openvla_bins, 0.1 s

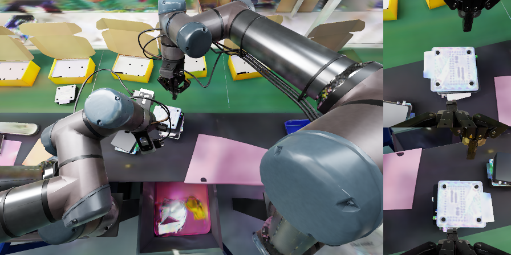R -71 -131 661, -6 64 77, -97 -21 10, 0. L -136 -4 608, 8 12 99, 96 27 -11, 0. Camera 750, 0 -39 -92

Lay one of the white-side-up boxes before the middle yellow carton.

127 128 128 127 127 130 0 128 128 128 128 127 127 0
